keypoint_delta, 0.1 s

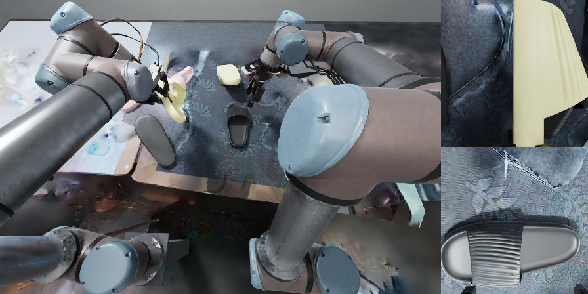R 114 610 516, -34 91 -24, -2 -26 -97, 88. L -189 502 422, 45 89 2, 79 -41 46, 16. Camera 764, 0 90 44, 100 0 0

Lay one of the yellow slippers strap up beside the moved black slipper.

R500500500500500500500501500 L549489477509493481533484507
